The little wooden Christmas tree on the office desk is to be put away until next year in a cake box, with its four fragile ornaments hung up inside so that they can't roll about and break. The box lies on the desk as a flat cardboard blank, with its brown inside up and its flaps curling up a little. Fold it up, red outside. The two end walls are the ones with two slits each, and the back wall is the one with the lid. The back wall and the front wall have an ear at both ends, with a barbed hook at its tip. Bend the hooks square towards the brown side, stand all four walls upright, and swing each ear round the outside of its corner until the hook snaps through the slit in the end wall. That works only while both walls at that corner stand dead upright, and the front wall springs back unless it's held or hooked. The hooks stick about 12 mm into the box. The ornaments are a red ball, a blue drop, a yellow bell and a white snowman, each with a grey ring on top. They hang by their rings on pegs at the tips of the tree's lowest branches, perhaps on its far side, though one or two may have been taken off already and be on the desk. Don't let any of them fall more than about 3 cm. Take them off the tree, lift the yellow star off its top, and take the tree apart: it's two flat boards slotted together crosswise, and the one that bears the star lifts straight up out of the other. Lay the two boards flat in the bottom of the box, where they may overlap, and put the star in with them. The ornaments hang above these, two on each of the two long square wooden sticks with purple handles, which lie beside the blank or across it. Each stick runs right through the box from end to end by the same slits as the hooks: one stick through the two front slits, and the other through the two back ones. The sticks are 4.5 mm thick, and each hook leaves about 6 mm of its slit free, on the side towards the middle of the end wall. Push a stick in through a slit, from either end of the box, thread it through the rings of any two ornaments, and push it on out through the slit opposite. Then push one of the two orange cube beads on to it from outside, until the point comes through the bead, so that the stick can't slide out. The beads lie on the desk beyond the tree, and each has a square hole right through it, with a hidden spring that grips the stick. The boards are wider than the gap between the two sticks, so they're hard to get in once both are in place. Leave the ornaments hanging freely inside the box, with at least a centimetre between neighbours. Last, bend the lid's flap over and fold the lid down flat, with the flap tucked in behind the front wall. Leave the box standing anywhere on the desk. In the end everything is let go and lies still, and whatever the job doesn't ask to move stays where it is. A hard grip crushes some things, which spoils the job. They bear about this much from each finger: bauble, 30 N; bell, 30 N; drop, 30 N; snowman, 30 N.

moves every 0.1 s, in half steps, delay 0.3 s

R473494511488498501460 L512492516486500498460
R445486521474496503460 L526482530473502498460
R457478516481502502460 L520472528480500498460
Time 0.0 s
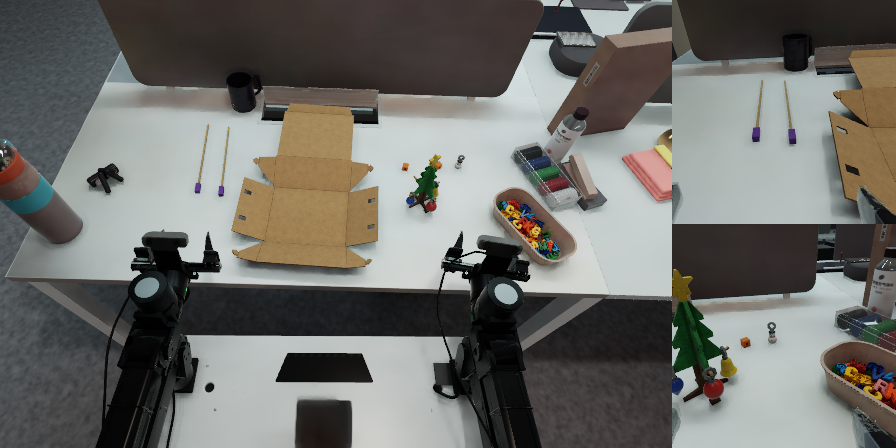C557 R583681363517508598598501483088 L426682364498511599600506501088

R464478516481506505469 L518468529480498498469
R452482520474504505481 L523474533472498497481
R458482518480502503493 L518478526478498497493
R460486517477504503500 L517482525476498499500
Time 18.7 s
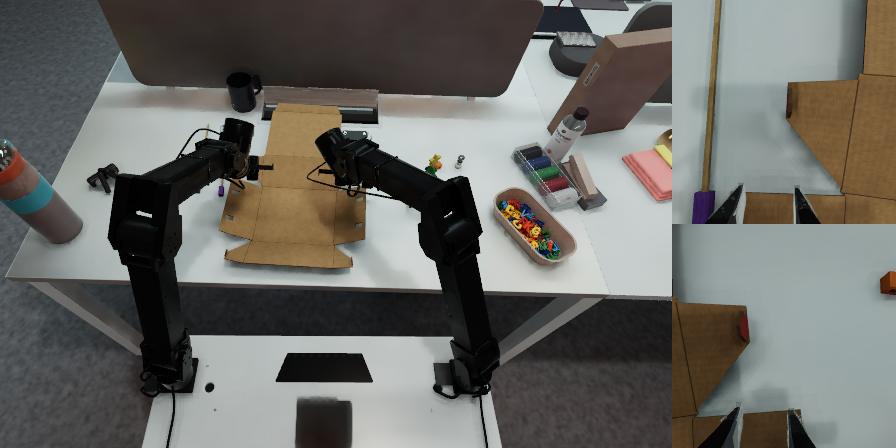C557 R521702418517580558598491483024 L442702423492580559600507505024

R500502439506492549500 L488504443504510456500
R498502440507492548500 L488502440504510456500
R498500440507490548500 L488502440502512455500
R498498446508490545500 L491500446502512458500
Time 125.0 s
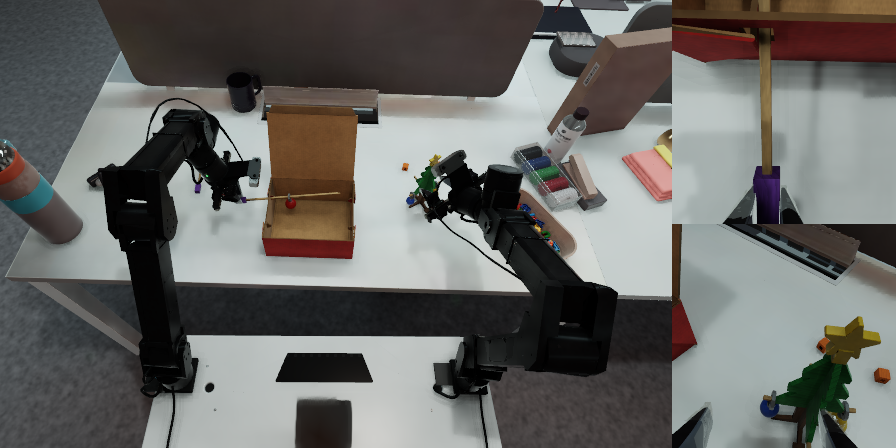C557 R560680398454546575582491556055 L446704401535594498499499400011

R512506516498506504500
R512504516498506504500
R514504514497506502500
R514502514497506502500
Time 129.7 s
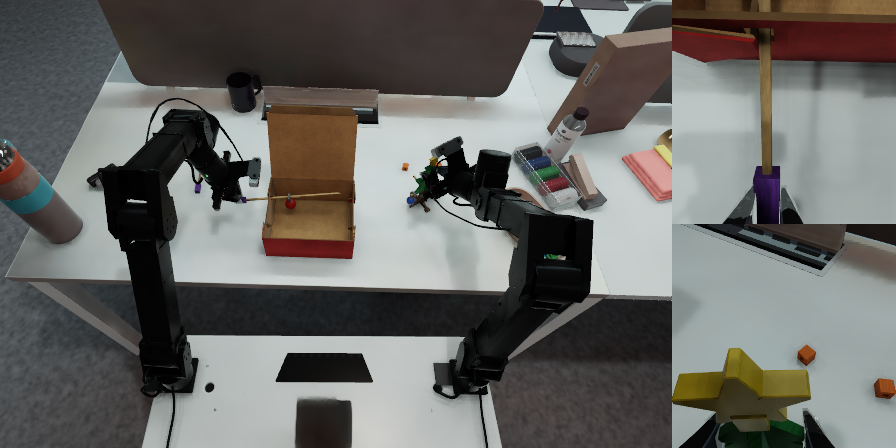C557 R562689414448548571581501558038 L446704401535594499499499400011

R494502492500472500518
R494502492498486501518
R495502494498494501513
R496504495
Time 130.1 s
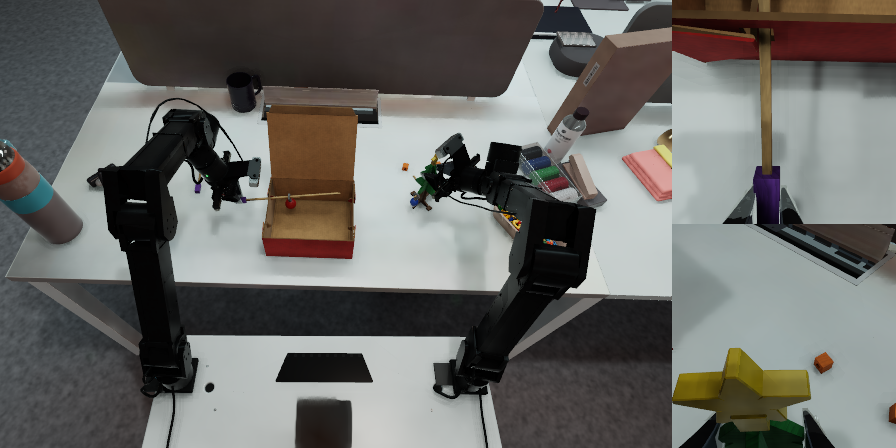C557 R561689414435548559567500574043 L446704401535594499499499400011

R496504495
R498504497
R498502497
hold
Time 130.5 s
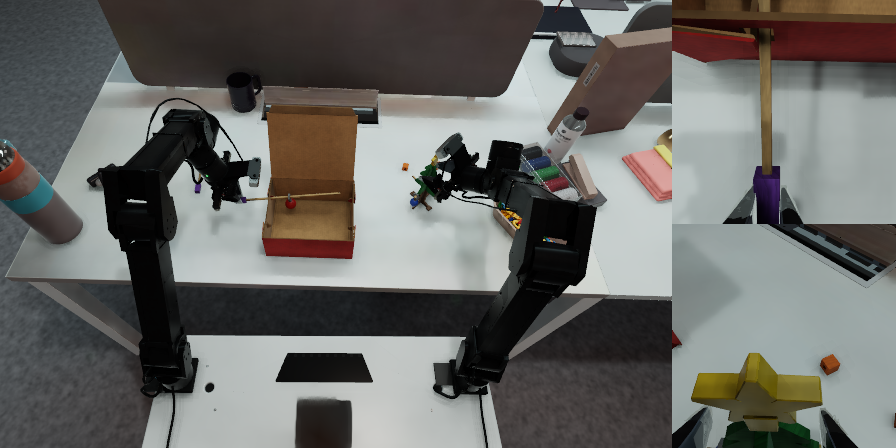C557 R561689414434548558566500575055 L446704401535594499499499400011

hold
hold
hold
R520488484
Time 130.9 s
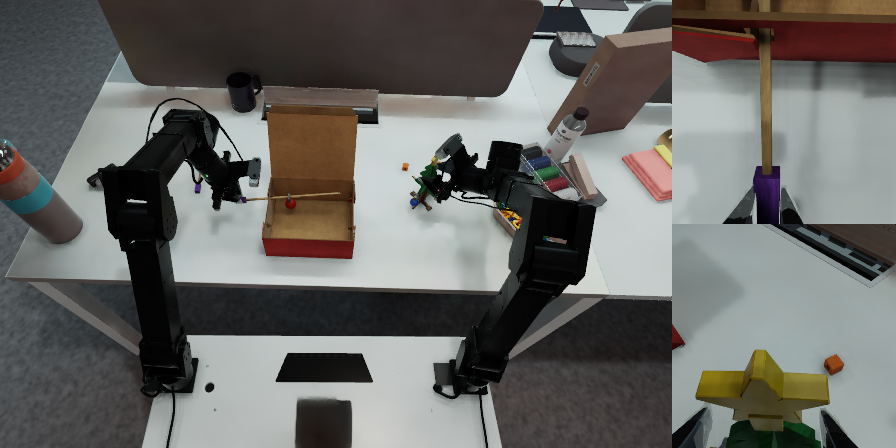C557 R561689413433548557565501576055 L446704401535594499499499400011

R538474467
R539468459500506500500
R529470459500512500500
R506478465497524500500
R498484471494538499500
R493484478494544499500
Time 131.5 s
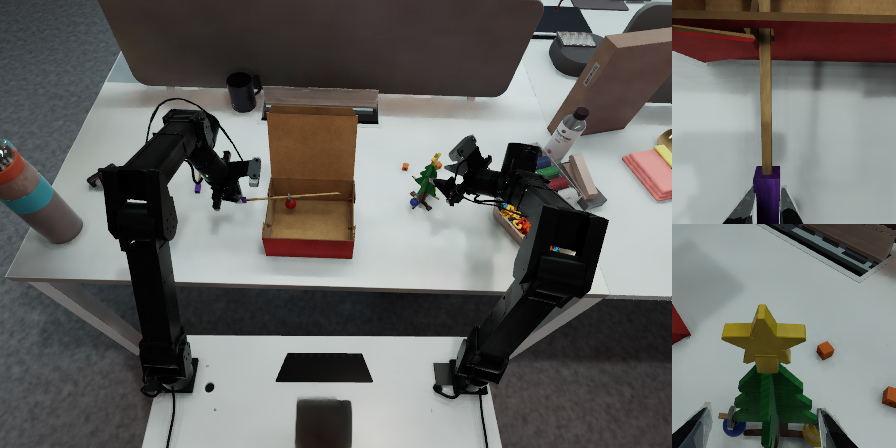C557 R567685408435547559567501574055 L446704401535594499499499400011

R496484482496546501500
R496484482496548501500
R498484481496548501500
R499488486496548501500
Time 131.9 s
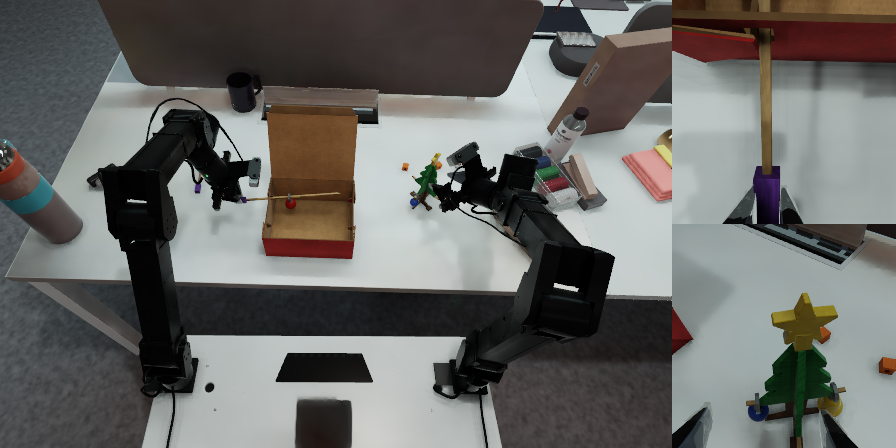C557 R565682401448550569580502559055 L446704401535594499499499400011

R500492487496550501500
R500500490496550501500
R499502493496550501500
R499508496496550501500
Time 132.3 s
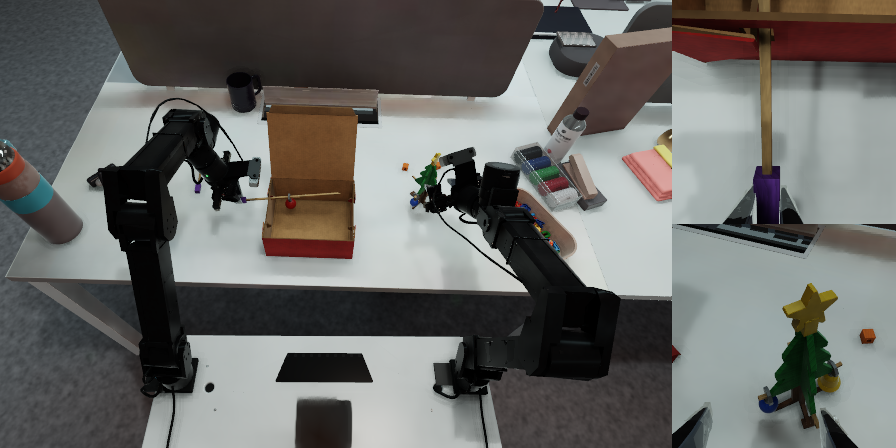C557 R562680397468553579593503536055 L446704401535594499499499400011

R500512497496550501500
R500518500496552501500
R500522503496552501500
R499524508498552501500
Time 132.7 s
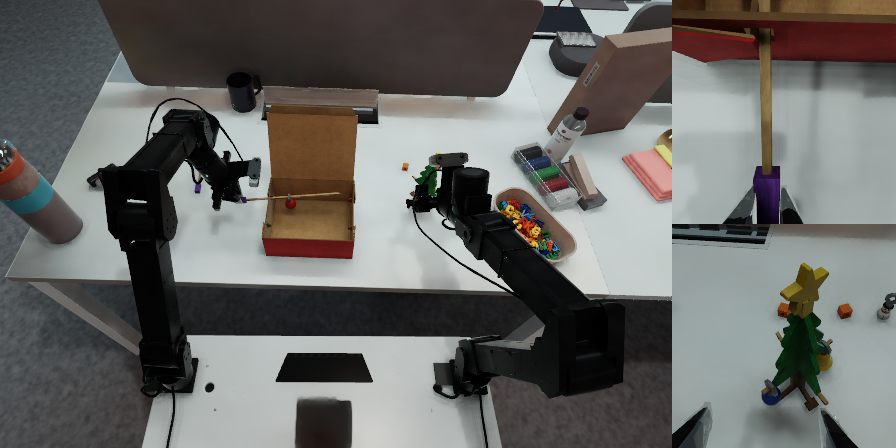C557 R559681395492556583600504507055 L446704401535594499499499400011

R500526513498552501500
R498530517499552498494
R498532517499550498494
R505518509502534499488
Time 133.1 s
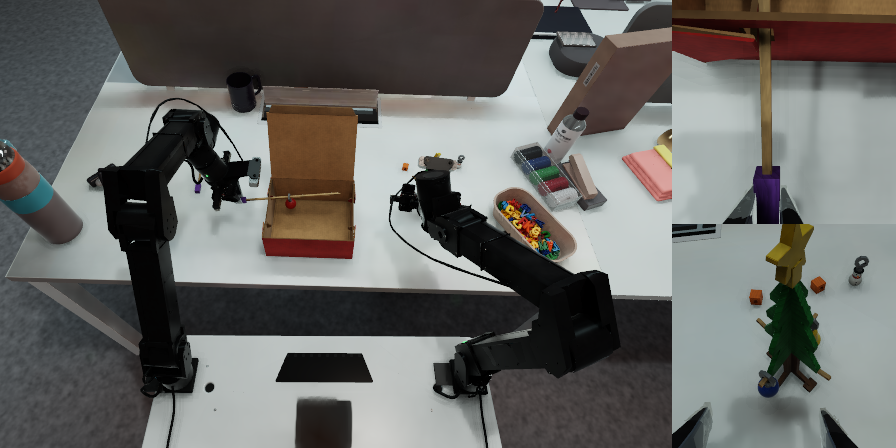C557 R557686395512559580599503483055 L446704401535594499499499400011

R505514506502532499488
R503512510503534498488
R499520508500532497492
R507510502502524496500
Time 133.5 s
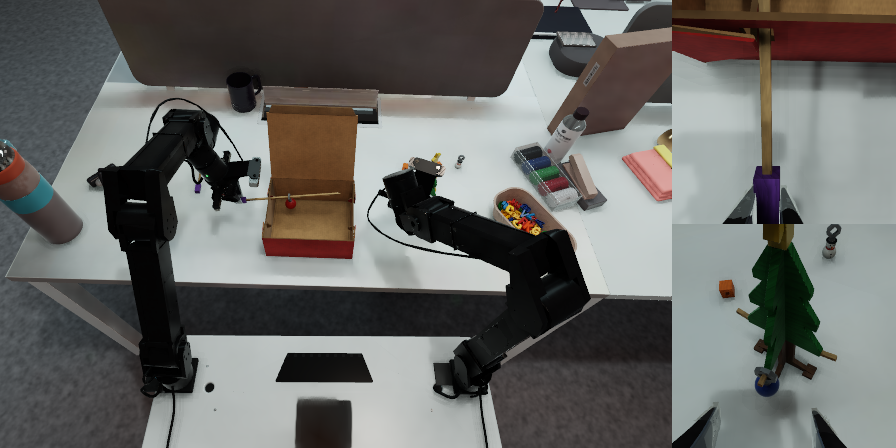C557 R554693398529562573592502461044 L446704401535594499499499400011

R507504502505520496500
R507502505503520495500
R504504505502520496500
R505504503502520496500
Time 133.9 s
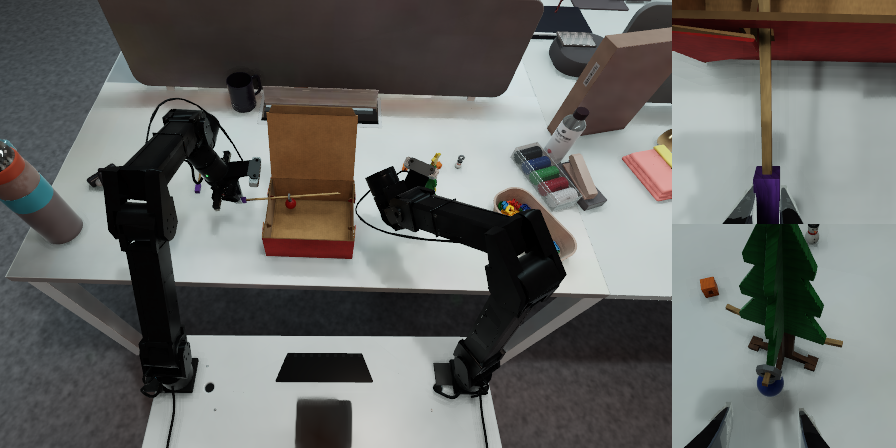C557 R553697399540563567585502448034 L446704401535594499499499400011

R507506502503518495500
R505506503502518493500
R507500502503514495500
R510494500505508493500
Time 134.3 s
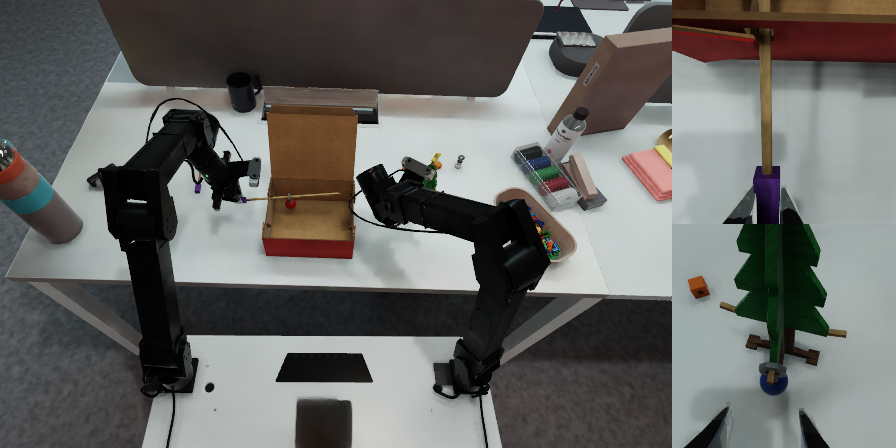C557 R552699400545564562581501441034 L446704401535594499499499400011

R512490499505506493500
R511490501505504493500
R510490500505504493500
R508490501505504493500
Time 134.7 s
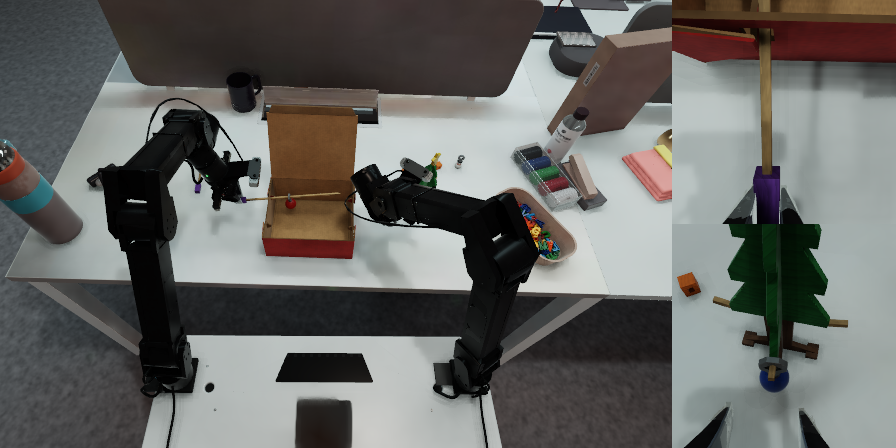C557 R551700401548565560578501437034 L446704401535594499499499400011

R506492501503504495500
R504496499
R503498500
hold
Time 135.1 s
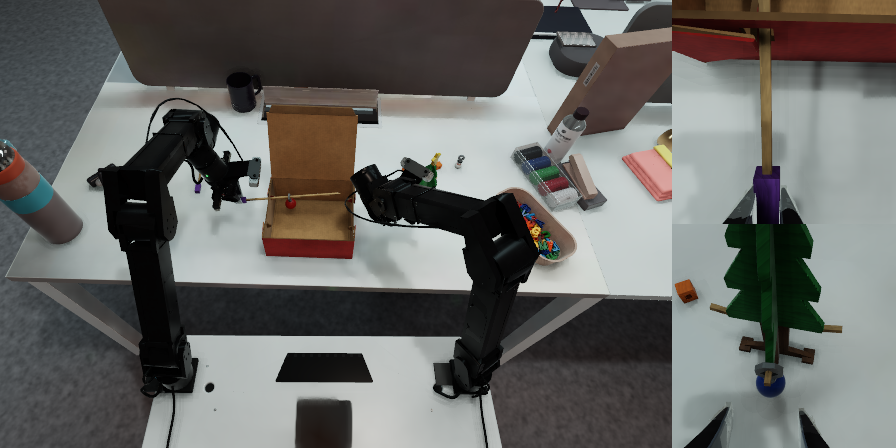C557 R552699401550562560577500436034 L446704401535594499499499400011

hold
R509510511500506500500
R516516520500510500500
R519520524500512500500
R515514519501510502500
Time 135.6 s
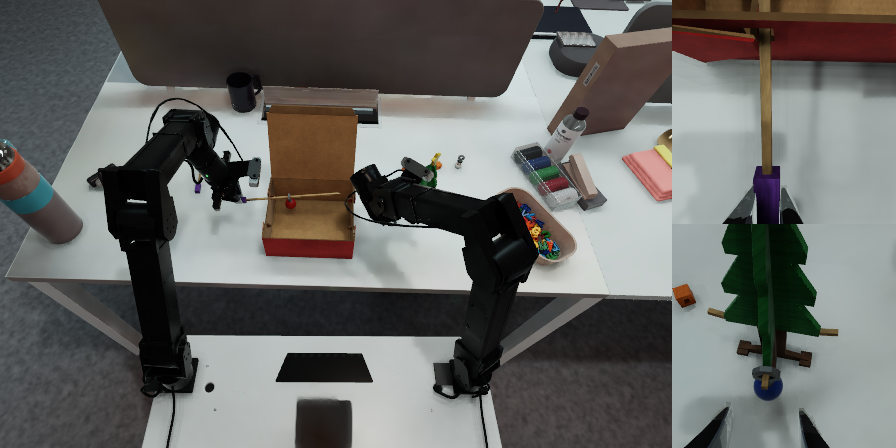C557 R552699401551562560576500435034 L446704401535594499499499400011

R511512514501506502500
R511510511
R510508513
R509508511
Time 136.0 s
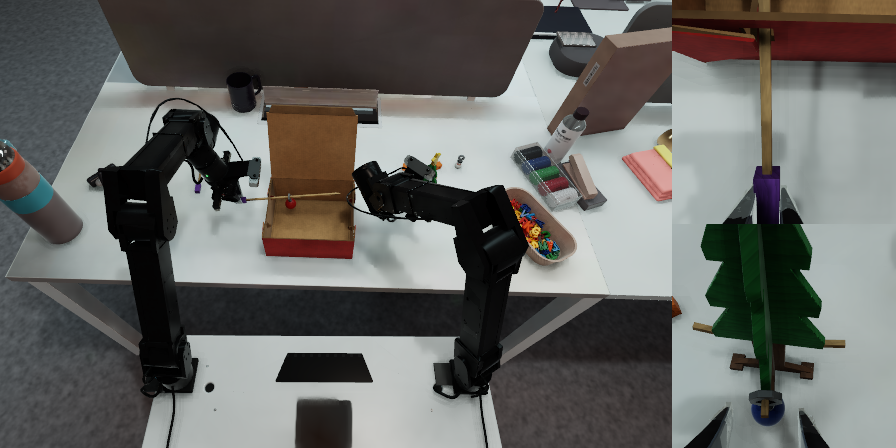C557 R555703404555562556572500431034 L446704401535594499499499400011

R507512509
R506512508
R502510506
R500506503
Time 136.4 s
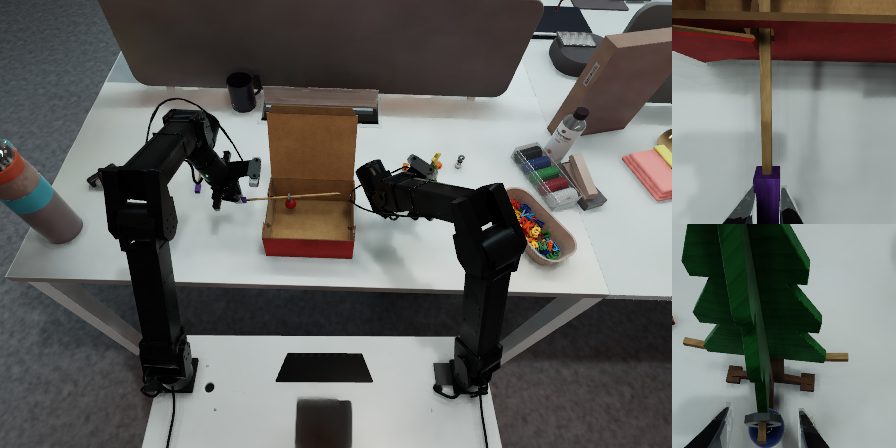C557 R557704406555561556571501429034 L446704401535594499499499400011

R498506501498498501494
R498504501498498501494
R497504500498498501488
R499504498498498501488
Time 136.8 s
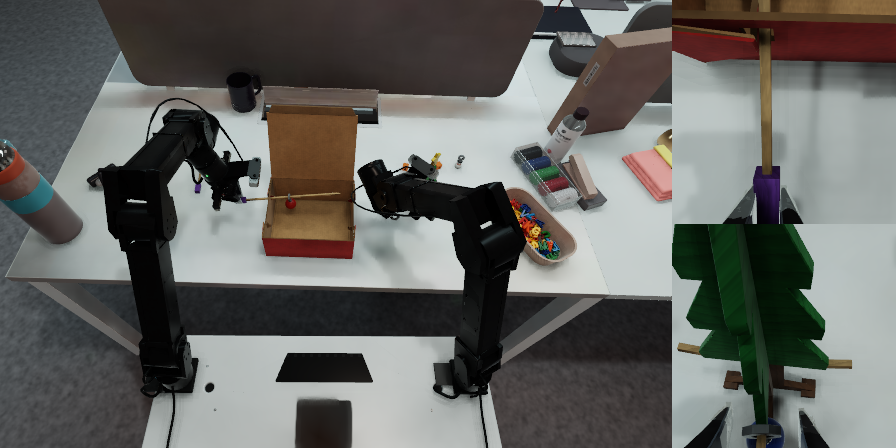C557 R558705407556561556571500429032 L446704401535594499499499400011

R499504498498500501488
R498502501498500501490
R498502501498500501492
R500502500498500501494
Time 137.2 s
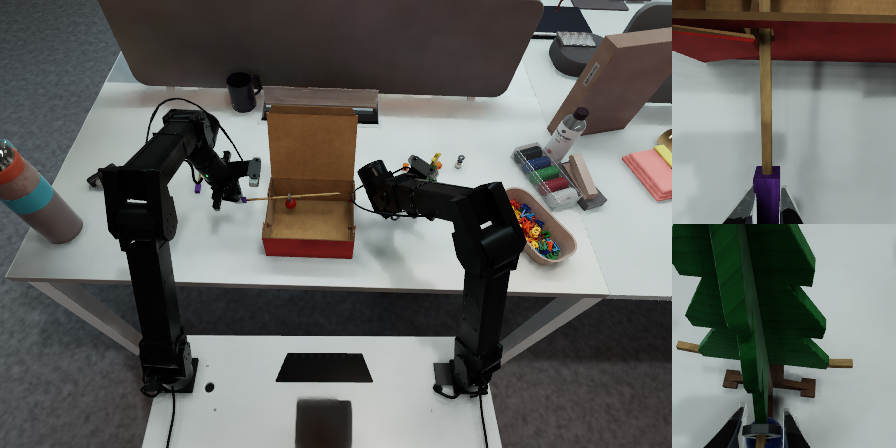C557 R558705407556561556571500430019 L446704401535594499499499400011

R500502500500500500494
R500502500500500500504
hold
hold
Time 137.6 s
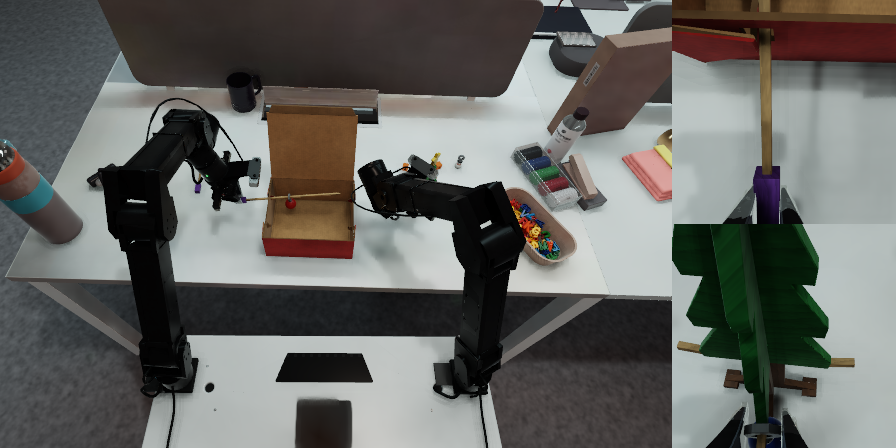C557 R558705407555562556571500430018 L446704401535594499499499400011

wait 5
R495498494 L498504501500500490490
R490494490 L498510501501500482490
R484492482 L500516500500500474490
R480488478 L501520502499500473490
R479484476 L506516501498502481490
R479478476 L504510499500502490490
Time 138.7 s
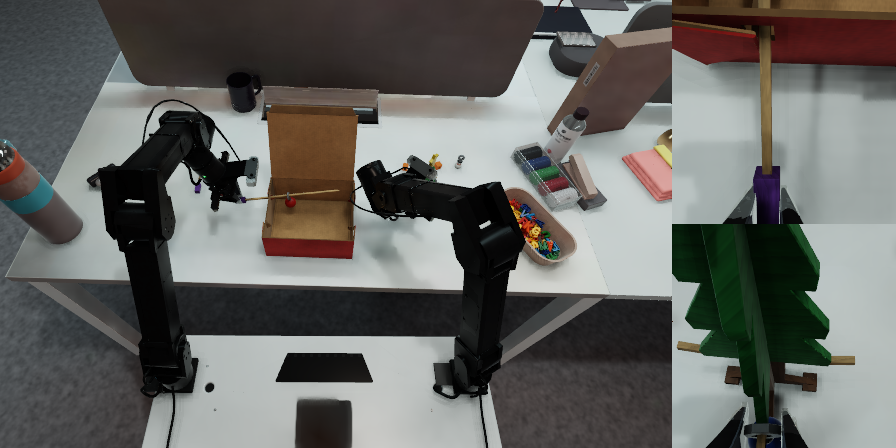C557 R557705406555562556571500430018 L445704401541591499499499400011

R476472476 L504504499
R476466476 L504504499
R478466485505486493500 L504502499
R482468494504470489500
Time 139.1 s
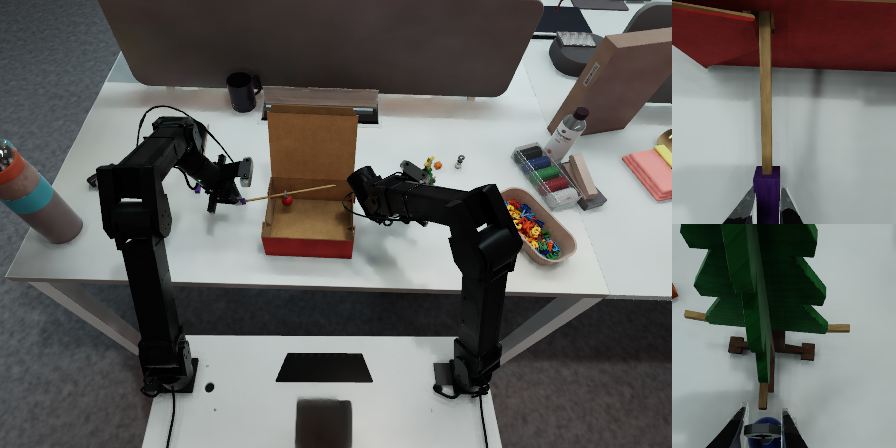C557 R552705402554563555572499431018 L445706401549587499499499400011

R481470505506460485500
R476474509506458485500
R472476510504456486500
R471476508503454488500
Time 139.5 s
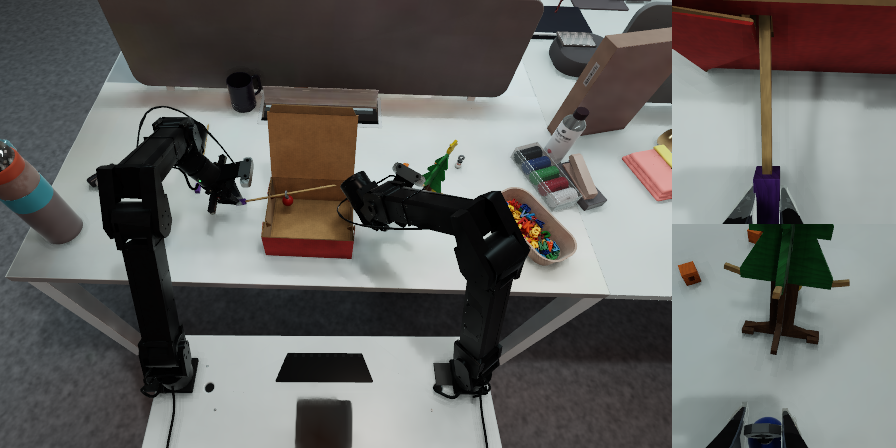C557 R548701399548561563581496442018 L446706401550587499499500400011

R471476508504454486500
R471476508506454488500
R469476509506454488500
R469476509506456488500
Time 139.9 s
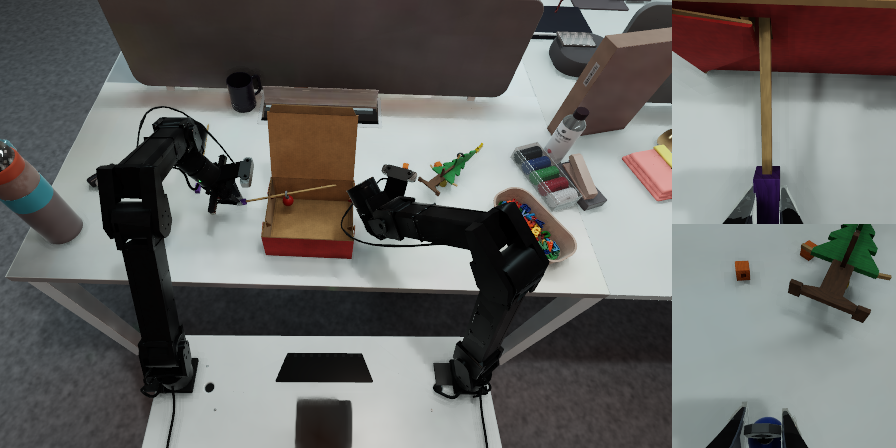C557 R544699399534558574593489466018 L446706401550587499499500400011

R471476508506456488500
R472476507506456488500
R471474508506454488500
R471476508504454489500
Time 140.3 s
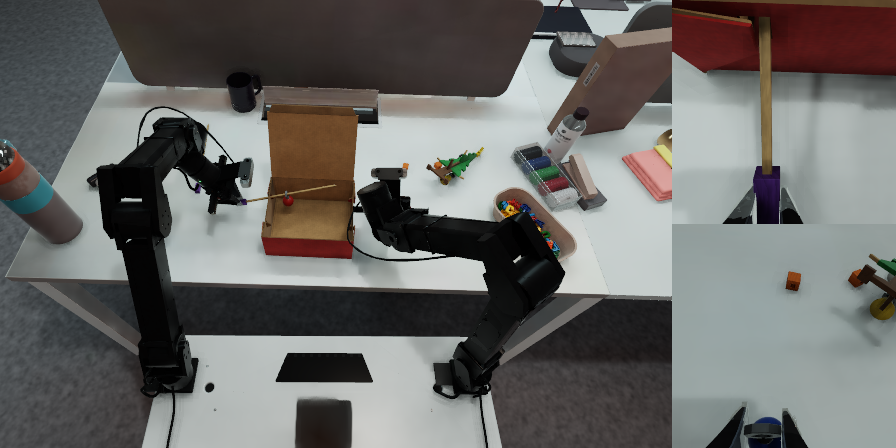C557 R540698399518556581598483490018 L446707401550587499499499400011

R471476505504454489500
R470476504506454488500
R470476504506454488500
R470476504506454488500
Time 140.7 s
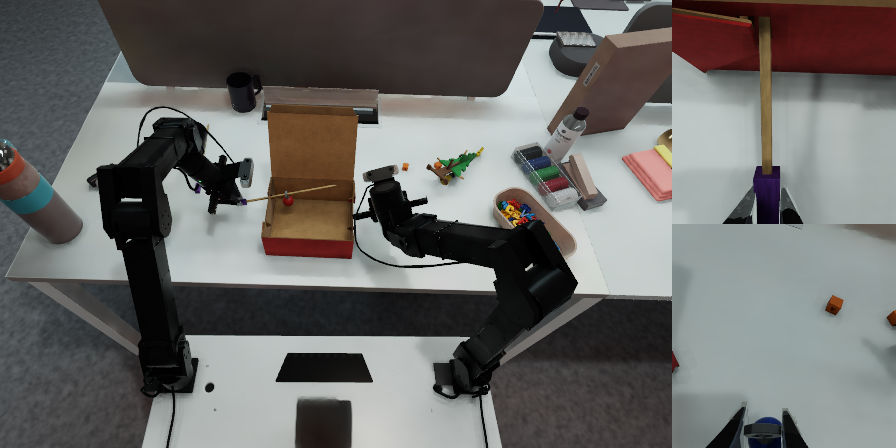C557 R535696400499556583596476517018 L446707401550587499499499400011

R470476504506454488500
R470476504506454488500
R470476504506454488500
R470476501506454488500
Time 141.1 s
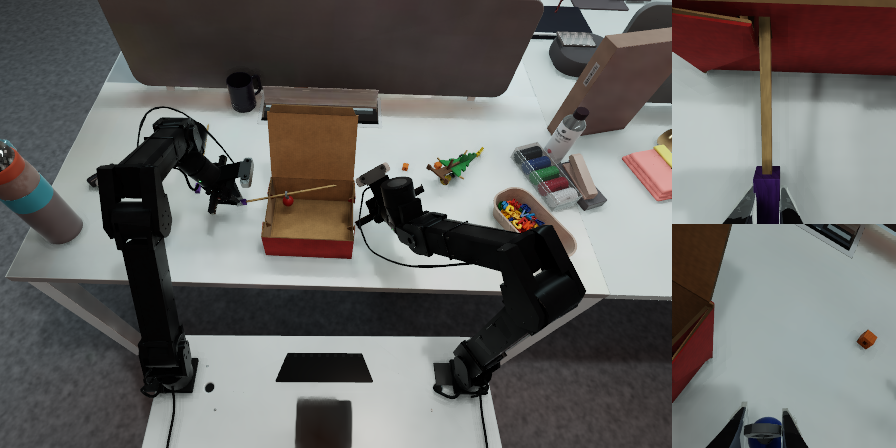C557 R531695400478557579583468545018 L446707401550587499499499400011

R470476501504454489500
R472480500504454489500
R472484500503454488500
R470484498503454488500
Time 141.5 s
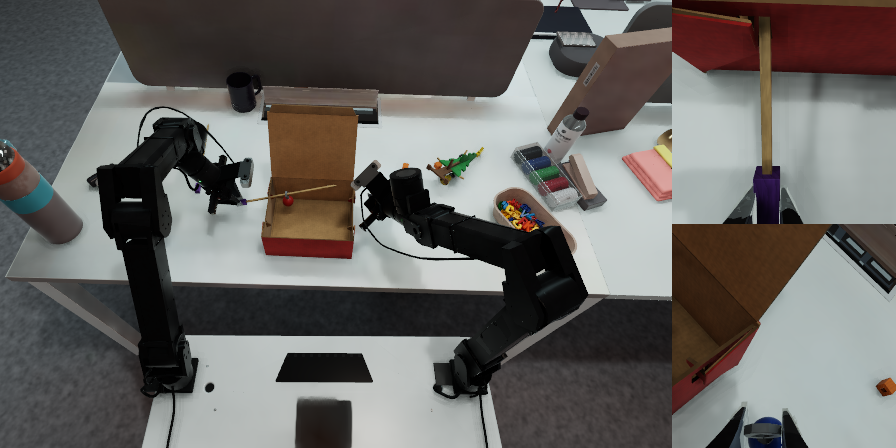C557 R526692401462558572566462566018 L446707401550587499499499400011

R470482498503452488500
R472484497503452488500
R472486494503452488500
R474486493503454488500
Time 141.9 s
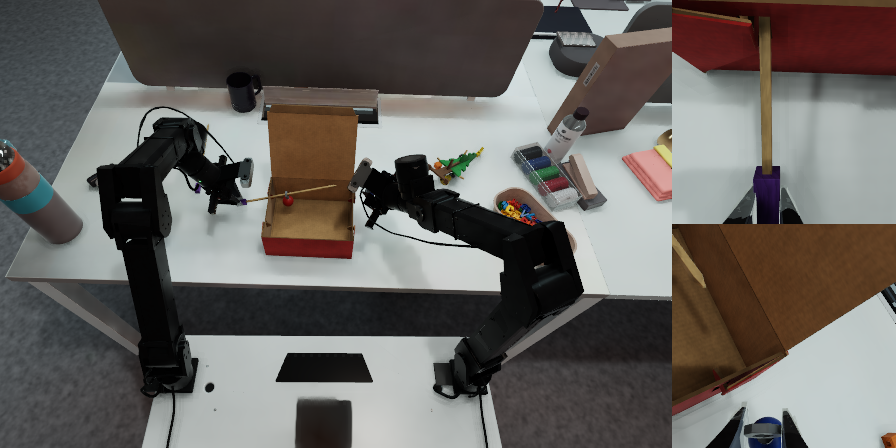C557 R522690401450561561545459579018 L446707401550587499499499400011

R474484493504456489500
R477486493503460490500
R481488492502468493500
R482488494501470494500
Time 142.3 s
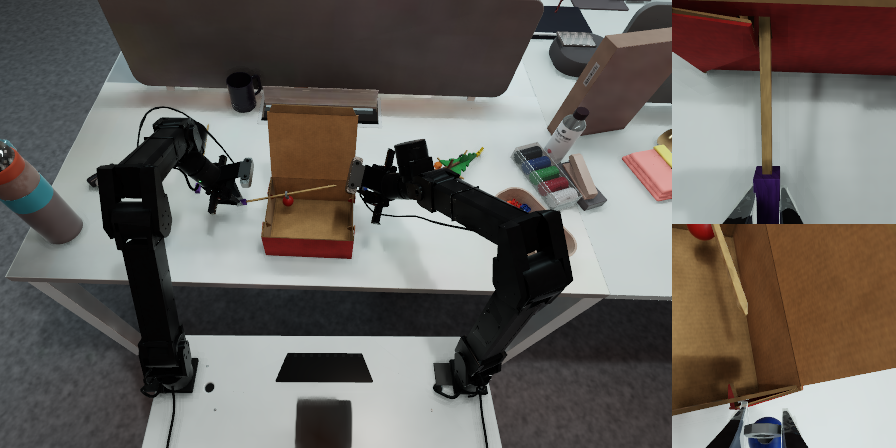C557 R518689401440566546519456588018 L446707401550587499499499400011

R482488494501468494500
R482488494501468494500
R488490492500478497500
R492490493500488500500
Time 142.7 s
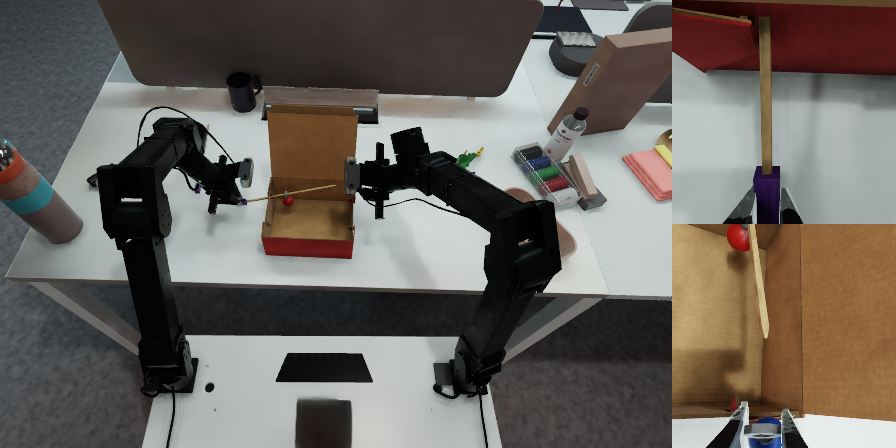C557 R515687401436569534499455590018 L446707401550587499499499400011

R495490497
R495490497
R495490497
R495490497
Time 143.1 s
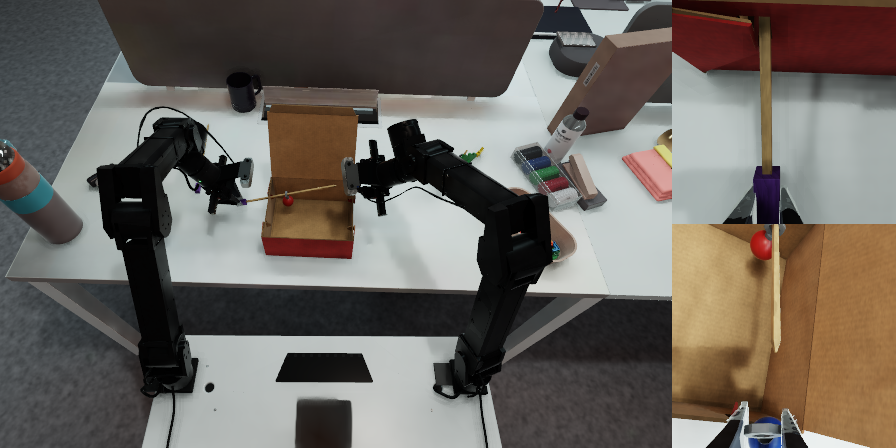C557 R514687400435571526487456589018 L446707401550587499499499400011

R496492498
R497492500
R497494500
R500496500
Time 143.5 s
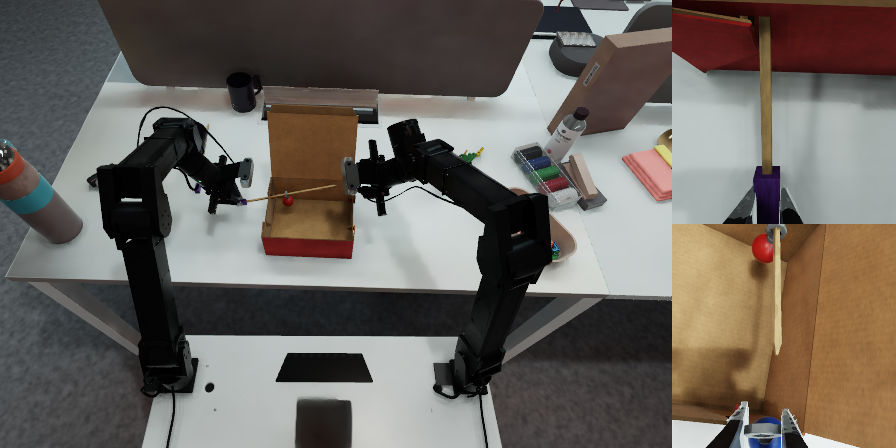C557 R513687400434571525487456589018 L446707401550587499499499400011

hold
hold
hold
hold
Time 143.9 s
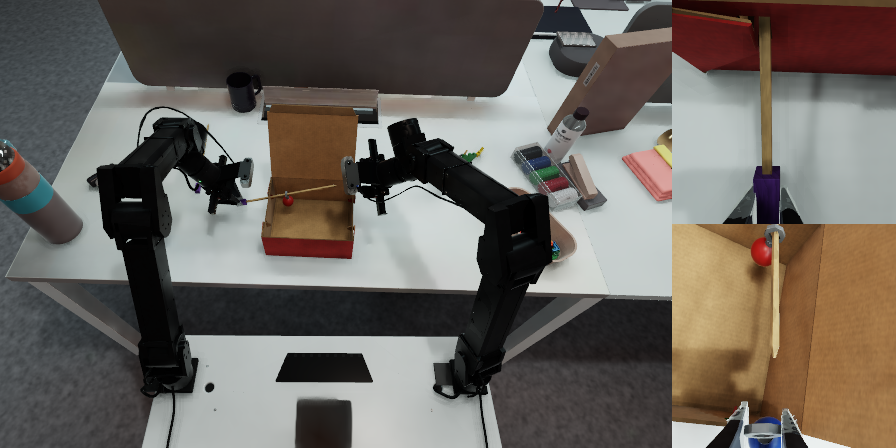C557 R513686400434570525487456589018 L446707401550587499499499400011

R488502501
R481502502
R478504505
R483510508500504497500
R486510508
R485508510
R485508510
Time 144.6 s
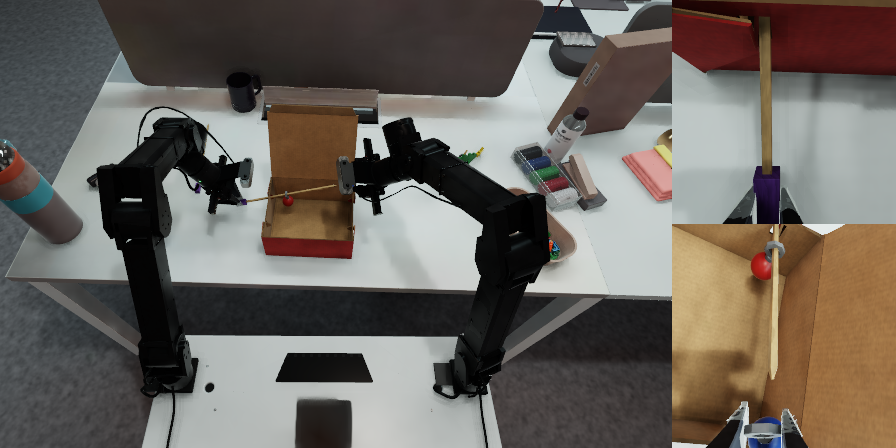C557 R510686400433570525486455588018 L446707401550587499499499400011

R489508509
R495508507
R499506506
R501506507
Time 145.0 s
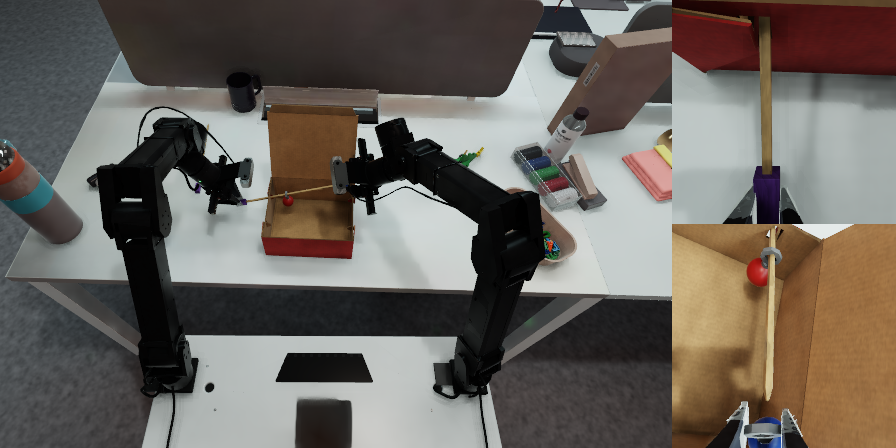C557 R507686400434570525486455588018 L446707401550587499499499400011

R501506507
R501506504
R500506503
R500504503
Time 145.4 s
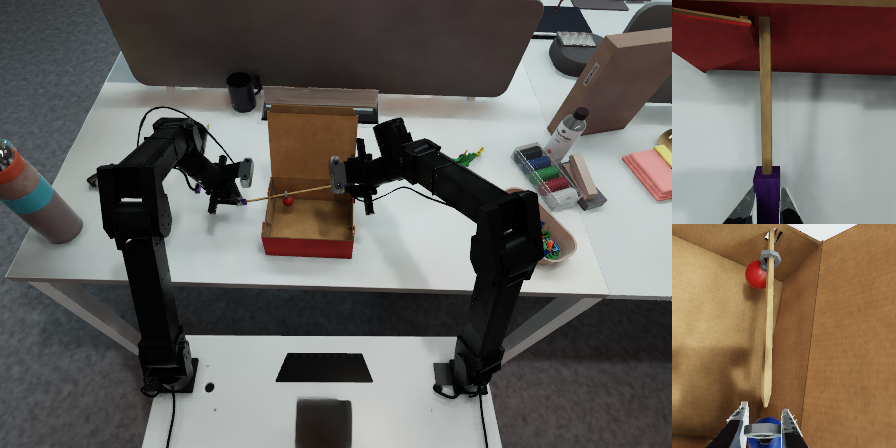C557 R506687401434570526487455588018 L446707401550587499499499400011

hold
hold
hold
hold
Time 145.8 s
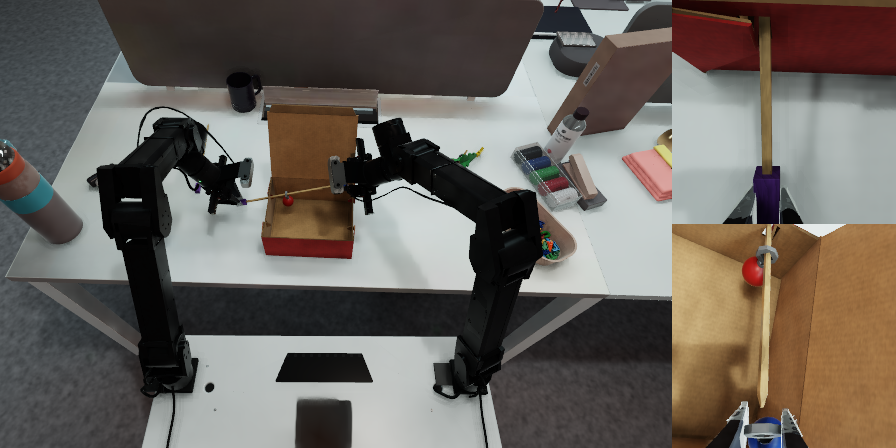C557 R506687401434571526487455589018 L446707401550587499499499400011

R494502499
R486506498
R482506499
R483506501
R486504501
R484502502
R488500501
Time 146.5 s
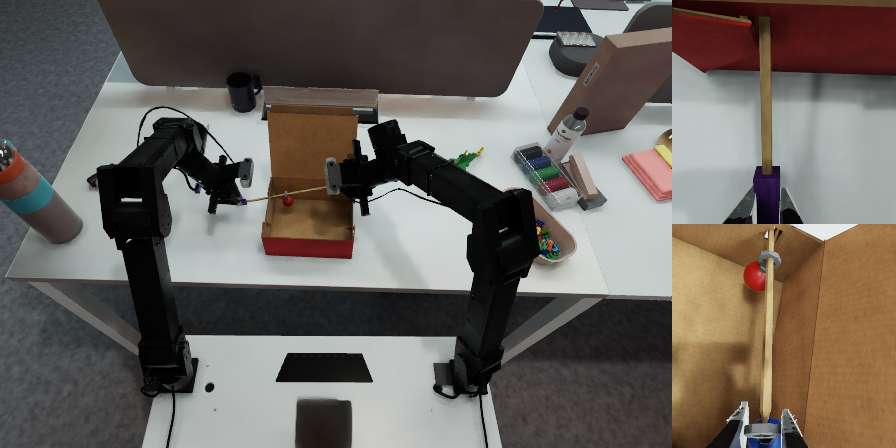C557 R504688401435571526487456589018 L446707401550587499499499400011

R488500501
R487500503
R490500503
R494498502
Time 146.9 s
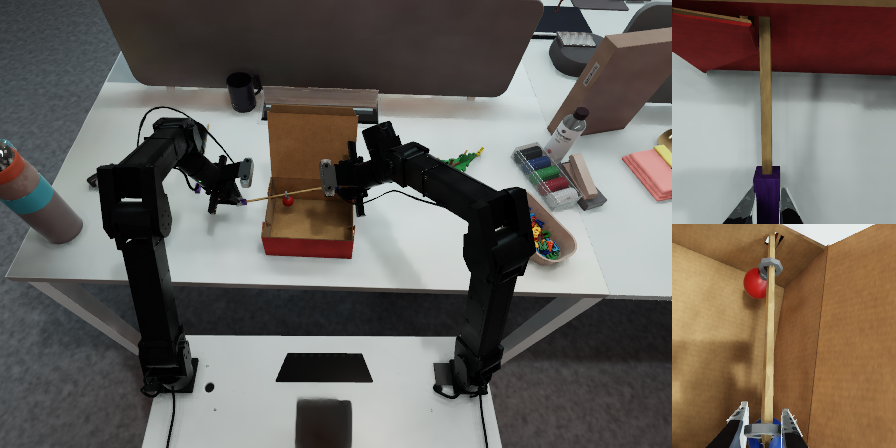C557 R502689401435571526487456589018 L446707401550587499499499400011

hold
hold
hold
R481502502
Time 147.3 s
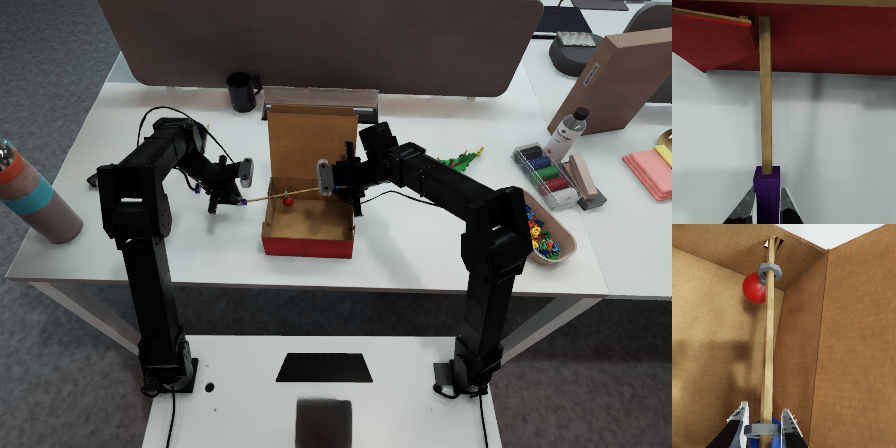C557 R501689401435571526487456589018 L446707401550587499499499400011

R466508502
R460512501
R467510500
R475506504
R485502504
R487502503
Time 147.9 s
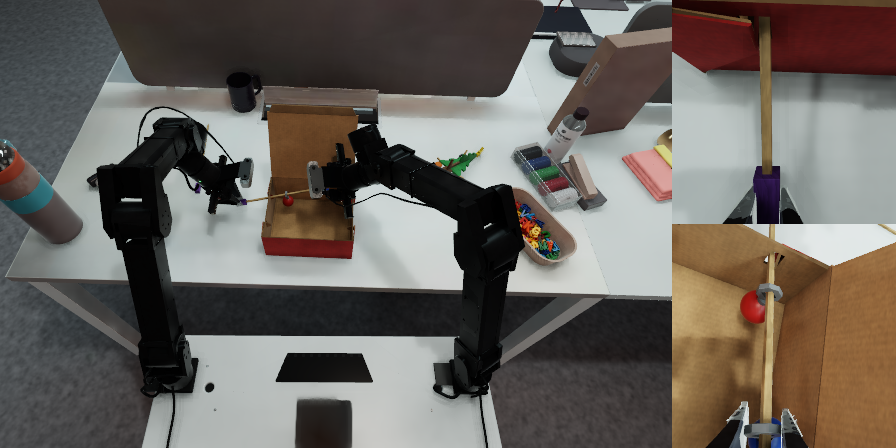C557 R495691401435571526487456589018 L446707401550587499499499400011

R487504503
R484504500
R486504501
R484502502
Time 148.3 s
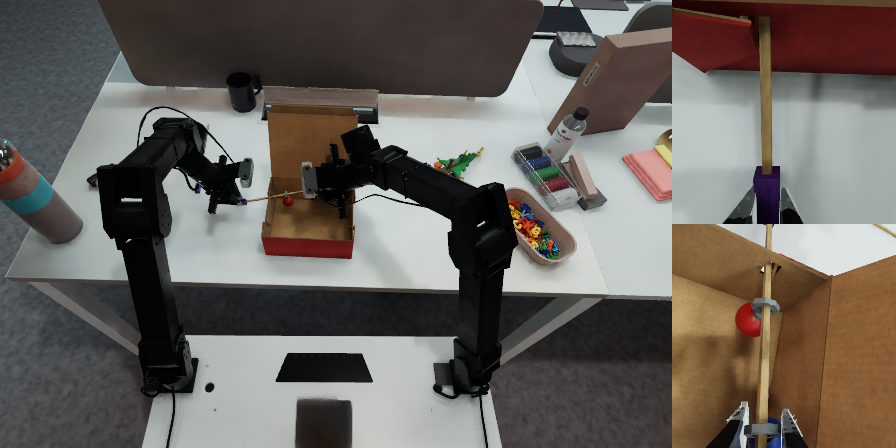C557 R491692401435571526487455589018 L446707401550587499499499400011

R487502503
R493500501501500502516
R498500501501500502516
R500500500500500500511
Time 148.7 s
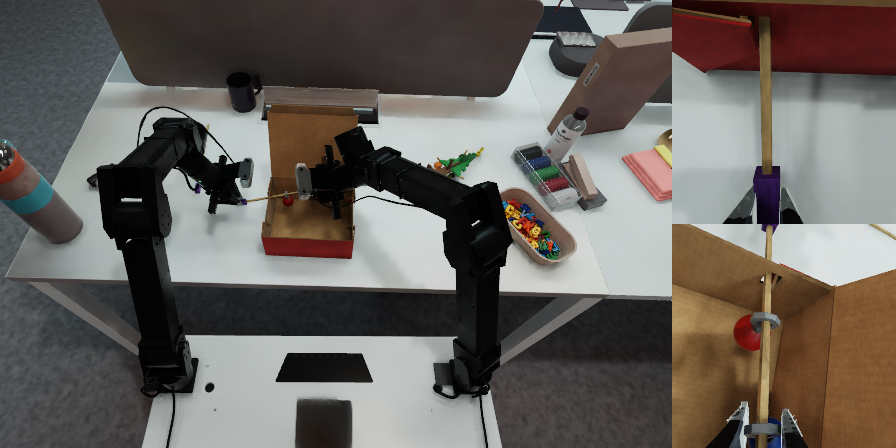C557 R489693401435571526487456589018 L446707401550587499499499400011

R502500499
hold
hold
hold
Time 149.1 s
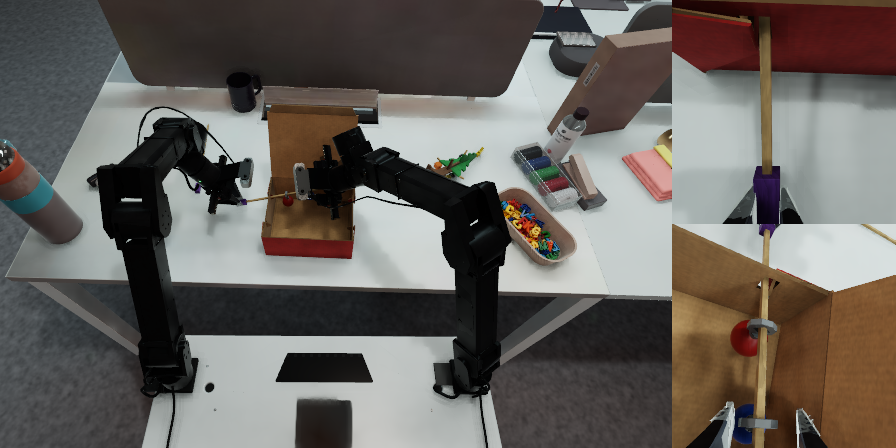C557 R488693402434571526487455588033 L446707401550587499499499400011

hold
hold
hold
hold
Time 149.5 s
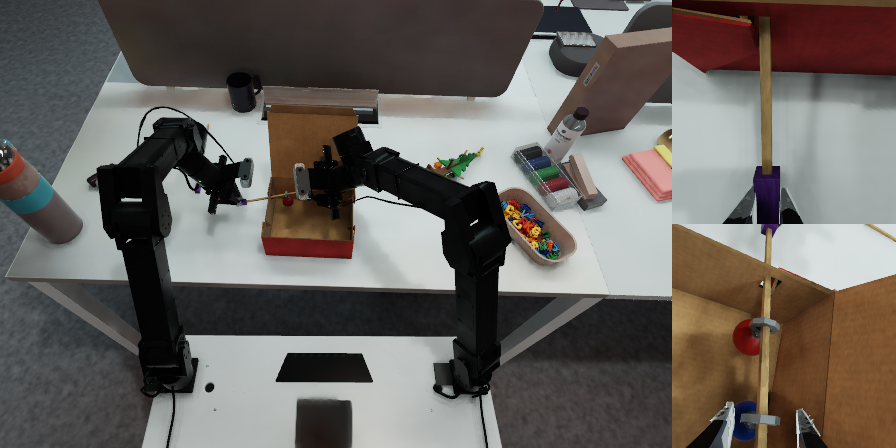C557 R488693402435571526487455589033 L446707401550587499499499400011

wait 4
R501480494 L500498503
R504460489 L501498504498504501490
R508446484 L498488504500504516490
R509442483 L496480501501502530490
R536466484493504498500 L494476499501500537490
R564486488485506497500 L493472498501498537490
R563496489483506495500 L490478497501498530490
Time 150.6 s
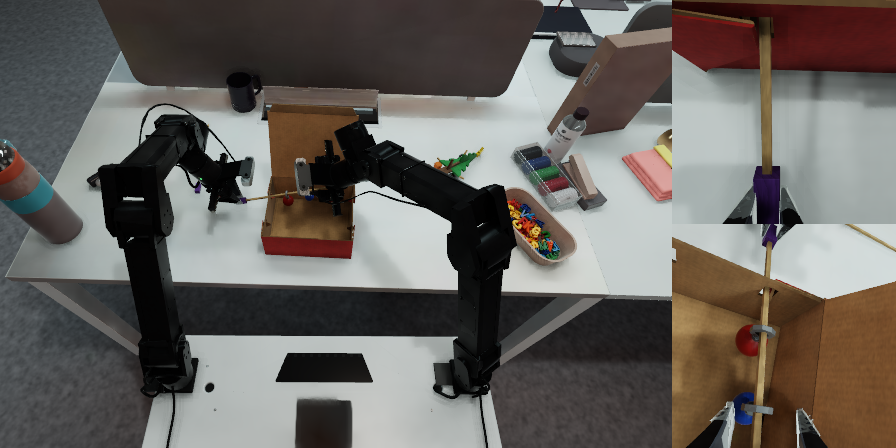C557 R490686400435571526487455588033 L446706402543590498497499400011

R565502489483506495500 L496484498500498523490
R566502484482506496500 L502488499502498519490
R563500486482506496500 L504490499502498516490
R562510484479506496500 L503492500500498510490
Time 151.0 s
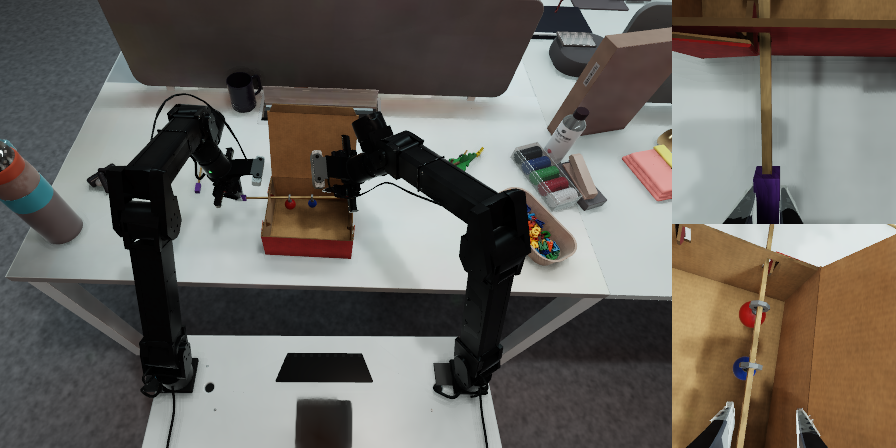C557 R500684399438574524490463592033 L446703402528596498496499400011

R562520482475506494500 L497492500
R554536481472510494494 L496494501
R536548481471512492494 L494498499
R515542483476506496488 L494498499
